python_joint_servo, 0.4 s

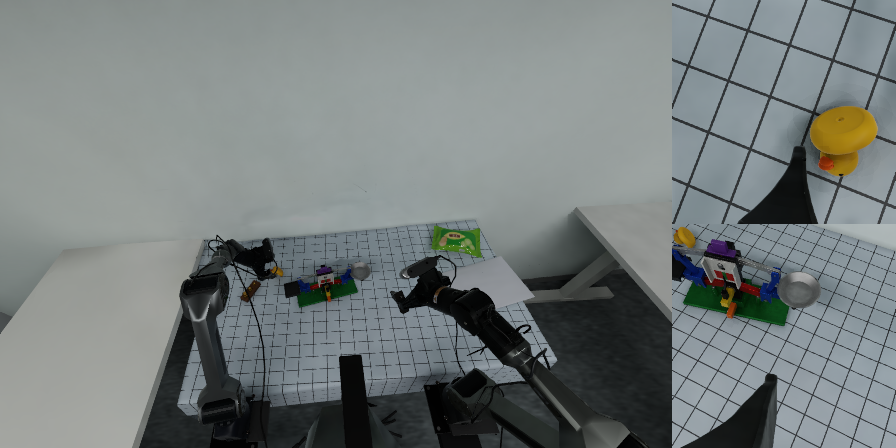R joints 27 51 -45 -1 46 2, 229 -187 325, 62 28 -73, 41 -91 1, 91. L joints 9 131 -91 -36 50 102, 478 267 69, 20 -41 -89, -95 -32 -6, 68. Camera -113 7 984, 66 -1 -75, -5 -100 -3
right.servo_j([0.478, 0.896, -0.791, -0.024, 0.800, 0.029])
right.gripper.move(0.091)
left.servo_j([0.149, 2.286, -1.586, -0.632, 0.871, 1.787])
left.gripper.move(0.068)

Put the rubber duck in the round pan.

right.gripper.move(0.092)
left.servo_j([0.173, 2.267, -1.513, -0.744, 0.818, 1.794])
